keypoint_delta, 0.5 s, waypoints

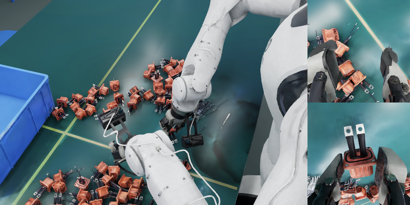R 57 958 785, -22 97 9, -92 -17 -36, 43. L -88 839 634, -32 70 64, 84 -9 53, 54. Camera 1001, 0 72 70, 100 0 0

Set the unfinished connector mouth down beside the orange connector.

R489457531479497418510495451 L537519516505467525517508509
